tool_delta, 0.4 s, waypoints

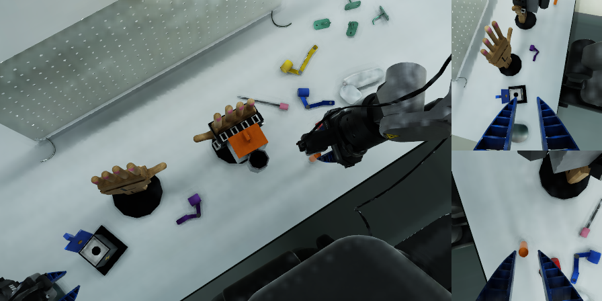R 214 957 195, -31 95 -8, -29 -1 96, 32. L -263 734 -78, 39 82 42, 73 0 -69, 29. Camera 1055, 0 98 20, 100 0 0

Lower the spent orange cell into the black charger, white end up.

R484495534501498501501 L500500500500500500502
